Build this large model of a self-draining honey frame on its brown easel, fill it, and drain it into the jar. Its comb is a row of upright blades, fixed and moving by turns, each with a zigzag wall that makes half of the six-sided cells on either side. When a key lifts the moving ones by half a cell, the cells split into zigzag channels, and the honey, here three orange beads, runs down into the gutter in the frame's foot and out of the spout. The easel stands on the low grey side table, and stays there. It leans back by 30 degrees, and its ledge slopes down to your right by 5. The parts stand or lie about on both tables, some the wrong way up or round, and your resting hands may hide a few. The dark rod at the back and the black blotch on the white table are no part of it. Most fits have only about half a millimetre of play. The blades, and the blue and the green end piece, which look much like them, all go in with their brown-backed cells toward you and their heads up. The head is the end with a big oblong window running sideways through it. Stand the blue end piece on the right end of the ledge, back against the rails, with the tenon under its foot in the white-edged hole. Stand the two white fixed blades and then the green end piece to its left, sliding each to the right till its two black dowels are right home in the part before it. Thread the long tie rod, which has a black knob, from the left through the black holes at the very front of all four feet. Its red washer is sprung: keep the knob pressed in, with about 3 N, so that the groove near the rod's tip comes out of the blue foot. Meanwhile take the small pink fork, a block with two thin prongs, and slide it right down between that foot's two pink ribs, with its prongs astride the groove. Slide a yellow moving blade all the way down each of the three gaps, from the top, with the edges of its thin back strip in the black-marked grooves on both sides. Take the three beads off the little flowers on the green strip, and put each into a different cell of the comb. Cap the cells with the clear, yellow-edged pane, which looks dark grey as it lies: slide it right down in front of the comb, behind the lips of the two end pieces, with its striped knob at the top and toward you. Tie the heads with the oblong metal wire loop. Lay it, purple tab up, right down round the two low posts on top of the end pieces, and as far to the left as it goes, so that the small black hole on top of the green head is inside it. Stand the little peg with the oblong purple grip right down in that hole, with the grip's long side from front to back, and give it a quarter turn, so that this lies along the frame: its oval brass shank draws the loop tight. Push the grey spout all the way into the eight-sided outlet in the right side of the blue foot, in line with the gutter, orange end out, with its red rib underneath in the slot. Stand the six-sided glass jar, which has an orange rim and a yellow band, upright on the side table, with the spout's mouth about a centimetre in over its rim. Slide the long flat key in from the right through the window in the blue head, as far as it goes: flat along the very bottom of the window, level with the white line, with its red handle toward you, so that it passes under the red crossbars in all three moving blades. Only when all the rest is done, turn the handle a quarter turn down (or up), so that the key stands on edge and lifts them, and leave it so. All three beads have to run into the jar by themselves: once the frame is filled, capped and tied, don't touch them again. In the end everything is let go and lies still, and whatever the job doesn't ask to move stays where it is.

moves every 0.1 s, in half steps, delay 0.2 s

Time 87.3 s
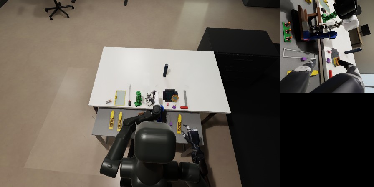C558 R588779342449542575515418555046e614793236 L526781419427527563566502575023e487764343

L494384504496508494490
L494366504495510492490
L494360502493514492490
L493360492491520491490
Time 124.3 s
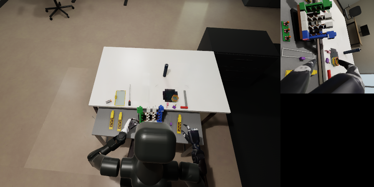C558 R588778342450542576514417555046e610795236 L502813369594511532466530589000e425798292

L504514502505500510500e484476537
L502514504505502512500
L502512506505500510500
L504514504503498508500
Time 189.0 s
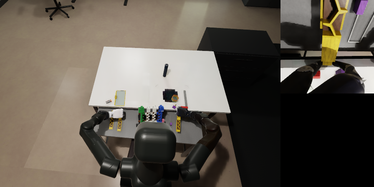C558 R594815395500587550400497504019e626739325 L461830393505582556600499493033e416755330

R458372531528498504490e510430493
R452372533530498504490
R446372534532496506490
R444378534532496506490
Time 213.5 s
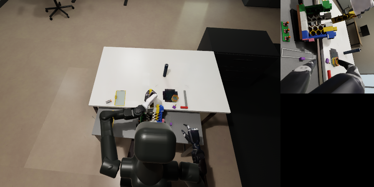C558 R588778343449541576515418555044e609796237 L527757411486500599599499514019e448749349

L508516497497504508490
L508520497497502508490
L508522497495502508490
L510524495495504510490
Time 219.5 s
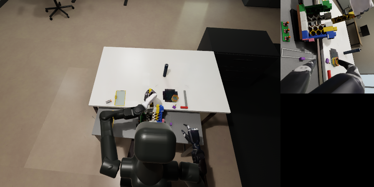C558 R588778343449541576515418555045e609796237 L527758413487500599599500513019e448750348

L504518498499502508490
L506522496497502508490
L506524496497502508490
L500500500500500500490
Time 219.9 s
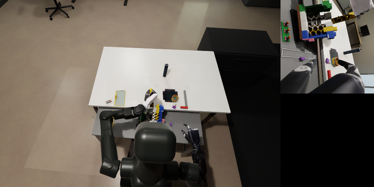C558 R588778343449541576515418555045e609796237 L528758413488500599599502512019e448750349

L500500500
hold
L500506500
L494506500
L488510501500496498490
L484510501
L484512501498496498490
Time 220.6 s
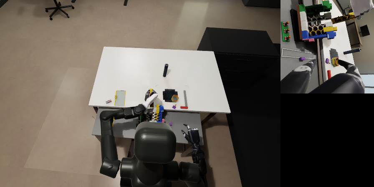C558 R588778343449541576515418555045e609796237 L528758413488500599599501512019e448750349

L492512499
L498514498498498504490
L502518498498500506490
L504518498499502508490
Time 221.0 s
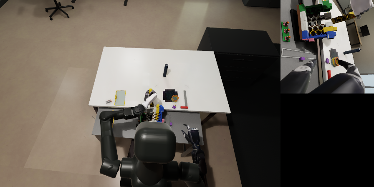C558 R588778343449541576515418555045e609796237 L527758413487501599599500513019e448750348

L506520496497502510490
L508522495497504510490
L508524495497504510490
L508528495497504510490
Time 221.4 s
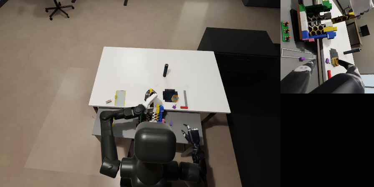C558 R588778343449541576515418555045e609796237 L528758413488500599599502512019e448750349

L508530493497502510490
L500500500500500500490
L500500500
L500504500
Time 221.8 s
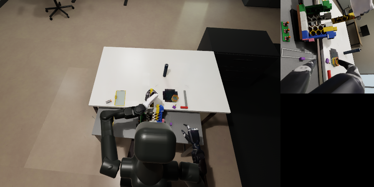C558 R588778343449541576515418555045e609796237 L529758413489499599599504511019e449749349

L500506500
L502498502
L504492506
L507490508
L507486510
L504488506
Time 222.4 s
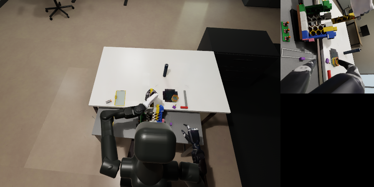C558 R588778343449541576515418555045e609796237 L529758413489500599599504511019e449748349

L502492504
hold
hold
hold
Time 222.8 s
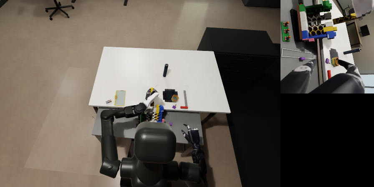C558 R588778343449541576515418555045e609796237 L530756414489500599599504511019e450748349

hold
L494502500
L490504501500498498490
L490504501
L488506501500496496490
L486506501502496496490
L486508501502496496490
L486508503500496496490
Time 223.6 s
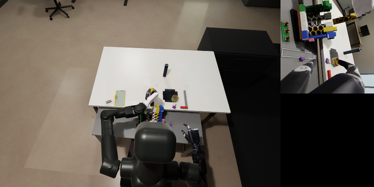C558 R588778343449541576515418555045e609796237 L529757414488501599599503511019e450748349

L486508501500496496490
L486506501502496496490
L488508499
L490512497
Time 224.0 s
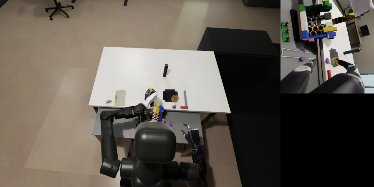C558 R588778343449541576515418555045e609796237 L527758414487501599599500513019e449750349

L488510497
L486510497
L492510499498500502490
L500510498
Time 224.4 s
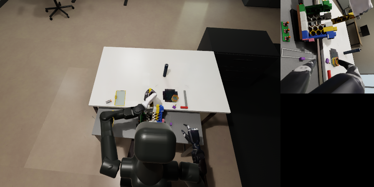C558 R588778343449541576515418555045e609796237 L526759414487500599599499513019e448751348

L500512498498500506490
L502512498498500506490
L504516498496502506490
L504518498496502506490
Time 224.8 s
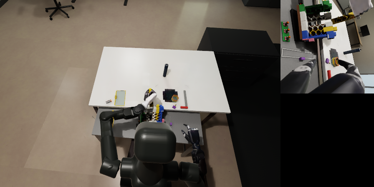C558 R588778343449541576515418555045e609796237 L526759414487500599599500513019e448751348

L506520496497502508490
L506522496497502508490
L508524493497504508490
L508526493497504508490
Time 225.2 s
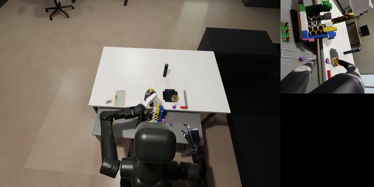C558 R588778343449541576515418555045e609796237 L527758414488500599599502512019e448750348

L500500500500500500490
L500500500
hold
L500504500
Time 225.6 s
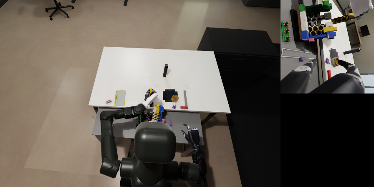C558 R588778343449541576515418555045e609796237 L528758414489499599599503511019e448750349

L494506498
L488508499498496496490
L482506501498494496490
L482508499498496494490
L482508501
L490512501
L498514500498498504490
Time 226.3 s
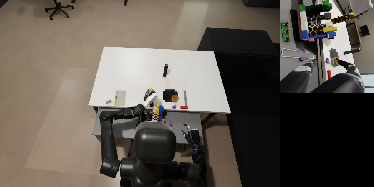C558 R588778343449541576515418555045e609796237 L526758414487500599599500513019e448751348

L500514498
L500514498498500506490
L502516498499502508490
L506518498499502508490
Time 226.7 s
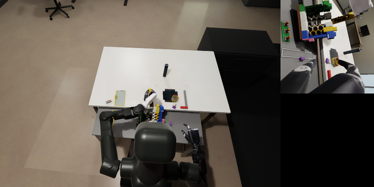C558 R588778343449541576515418555045e609796237 L526759414487500599599499513019e448751348

L506520498497502508490
L508524495497504510490
L508526495497504510490
L508528493497504510490
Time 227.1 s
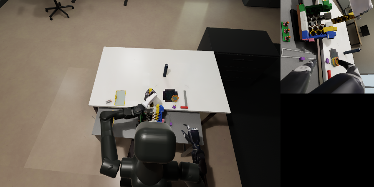C558 R588778343449541576515418555045e609796237 L527758414488500599599502512019e448750349

L510530493495504510490
L500500500500500500490
L500500500500500500490
L500504500
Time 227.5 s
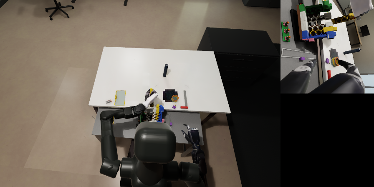C558 R588778343449541576515418555045e609796237 L528758414489499599599504511019e449749349

L498504500
L502500504
L505494508
L507490508
L507486508
L504488506
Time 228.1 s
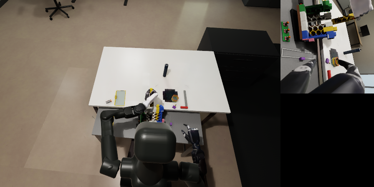C558 R588778343449541576515418555045e609796237 L529758415489500599599505511019e449749349

L502492504
L502496500
hold
hold
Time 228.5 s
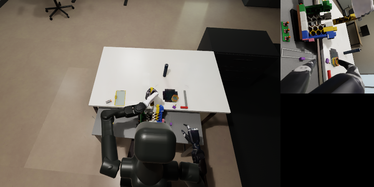C558 R588778343449541576515418555045e609796237 L529757415489500599599504511019e450748349

hold
L494502500500498498490
L490506499
L488508499500498496490
L488506499500496496490
L486506499500496496490
L486502499502496496490
L486502499502496496490
L486504499
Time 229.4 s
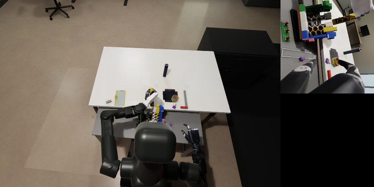C558 R588778343449541576515418555045e609796237 L528758415487501599599502513019e449749349

L486502499502498496490
L488506497
L490510495
L490510495
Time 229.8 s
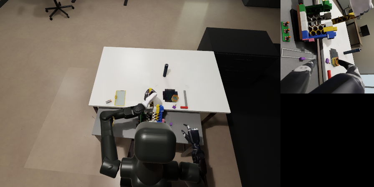C558 R588778343449541576515418555045e609796237 L526759414486501599599500514019e448750348

L488508497
L492510499498498502490
L498510498498500504490
L500510498498500506490
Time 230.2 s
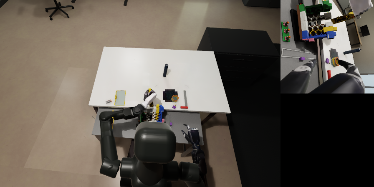C558 R588778343449541576515418555045e609796237 L526759414487501599599498513019e447751348

L502512498498502506490
L504516498498502506490
L504518498497502508490
L508520495497504508490
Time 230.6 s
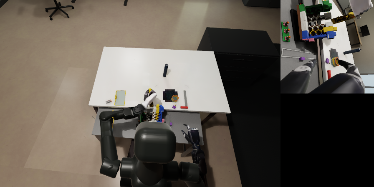C558 R588778343449541576515418555046e609796237 L526759414487500599599500513019e447751348

L508522495497504508490
L508524495497502508490
L508526493497502510490
L500500500500500500490
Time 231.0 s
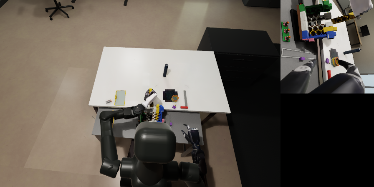C558 R588778343449541576515418555046e609796237 L527758414488500599599502512019e448750348

L500500500
L500504500
L500504500
L494506498
L488508499498498498490
L484510499498496496490
L482512499498496496490
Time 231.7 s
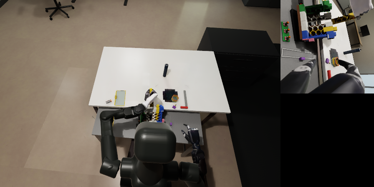C558 R588778343449541576515418555046e609796237 L527758414488500599599503512019e448750349

L484512501
L492514501
L498516500498500504490
L502518498498500506490
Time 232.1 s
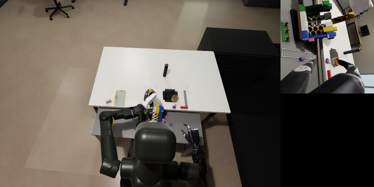C558 R588778343449541576515418555046e609796237 L526758413487500599599500513019e447750348

L504518496499502508490
L506520496497502510490
L506522496497502510490
L500500500500500500490
L500500500500500500490
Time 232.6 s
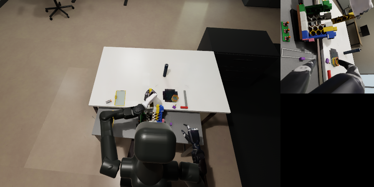C558 R588778343449541576515418555046e609796237 L527758413488500599599502512019e448750348

hold
L498504500
L502500504
L508494505
L511490507
L511484507
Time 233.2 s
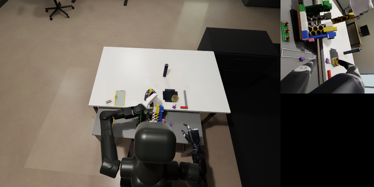C558 R588778343449541576515418555046e609796237 L527759414487501599599503513019e448749349

L504488506
L502492504
hold
hold
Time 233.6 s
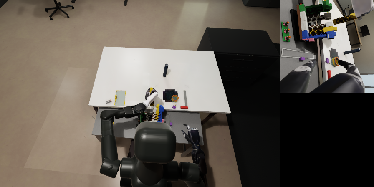C558 R588778343449541576515418555046e609796237 L528757415488501599599503512019e450748349

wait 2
L496502498
L490504497500500498490
L488506497
L486506497500496496490
L486506497
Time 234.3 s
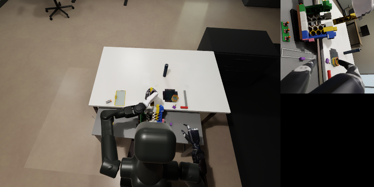C558 R588778343449541576515418555046e609796237 L528757415488501599599502512019e449749349

L488504495502496496490
L486502495502496496490
L488506495
L490510495
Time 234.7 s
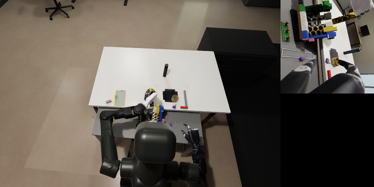C558 R588778343449541576515418555046e609796237 L526758414486501599599500514019e448750349

L488508497
L486510497
L492510499500500502490
L498510498498500504490
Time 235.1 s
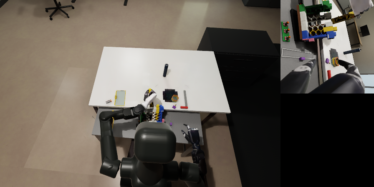C558 R588778343449541576515418555046e609796237 L526758413486501599599499514019e447751348

L500510500
L500512500498500506490
L504514498498502506490
L506516496499504508490
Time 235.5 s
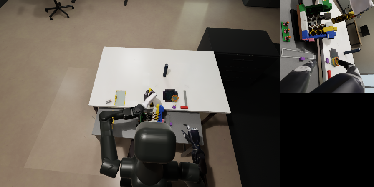C558 R588778343449541576515418555046e609796237 L526758413487501599599499513019e447751348

L506518496499504508490
L506522496497502508490
L506524496497502510490
L508526495497502510490
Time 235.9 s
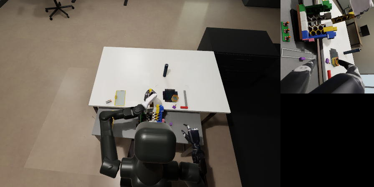C558 R588778343449541576515418555046e609796237 L527758413488500599599501512019e447750348

L508528493497504510490
L500500500500500500490
L500500500
hold
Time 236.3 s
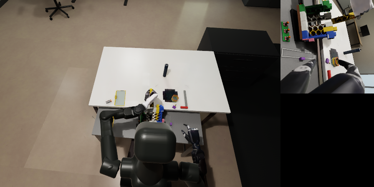C558 R588778343449541576515418555046e609796237 L528758413489499599599504511019e448749349

L500506498
L494506498
L488506501500498498490
L482506501500496496490
L480508501498494494490
L480508501498494494490
L482506501
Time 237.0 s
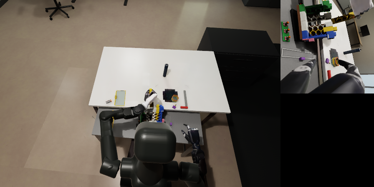C558 R588778343449541576515418555046e609796237 L526758413488500599599501512019e447750348

L492510501500498502490
L498512498500500504490
L500514498498500506490
L502514498498500506490
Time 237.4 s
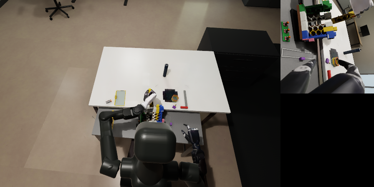C558 R588778343449541576515418555046e609796237 L526758413487501599599499513019e447751348

L504516498499502508490
L504518498499502508490
L506520498499502508490
L506522496497502510490
L506524496497504510490
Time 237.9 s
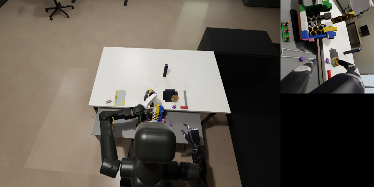C558 R588778343449541576515418555046e609796237 L527758413488500599599501512019e447750348

L508526495497504510490
L508530493497504510490
L510532493495504510490
L500500500500500500490
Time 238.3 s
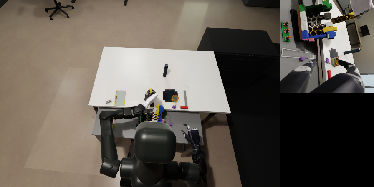C558 R588778343449541576515418555046e609796237 L528758413489499599599503511019e448749349

L500500500
L500506498
L500506500
L504498504
L507492508
L507490508
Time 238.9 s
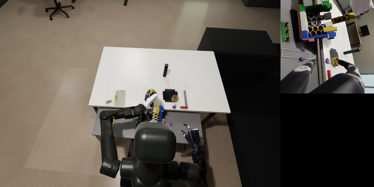C558 R588778343449541576515418555046e609796237 L528758413489499599599504511019e449749349

L507486508
L504488506
L502492504
hold
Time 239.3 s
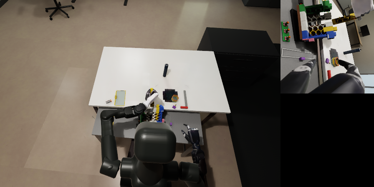C558 R588778343449541576515418555046e609796237 L529757414489500599599504511019e450748349

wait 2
L494500498
L490502499500498498490
L490502499
L488504499500498496490
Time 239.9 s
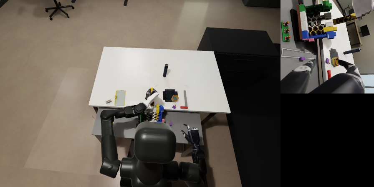C558 R588778343449541576515418555046e609796237 L529756414489500599599504511019e449748349

L484504501500496496490
L484506501500496496490
L484504499502496494490
L484504499502496494490
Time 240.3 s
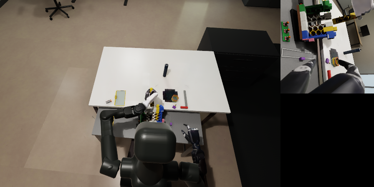C558 R588778343449541576515418555046e609796237 L528757414488501599599503512019e448749349

L484504499502496496490
L486506497
L490510495
L490508497500498500490
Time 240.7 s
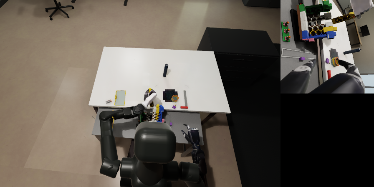C558 R588778343449541576515418555046e609796237 L526758413487501599599500513019e447750348

L486508497
L492508499498500502490
L496510500
L500510500498500504490
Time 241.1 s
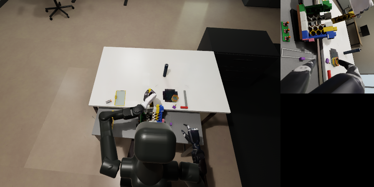C558 R588778343449541576515418555046e609796237 L525758413487501599599499513019e446751348

L502512498498500506490
L504514498498502506490
L504512500498502506490
L504514500499502508490
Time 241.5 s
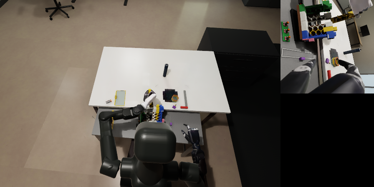C558 R588778343449541576515418555046e609796237 L525759412488501599599501512019e446751348

L506512500499502508490
L506514498498502506490
L504514498498502506490
L504514500498502506490
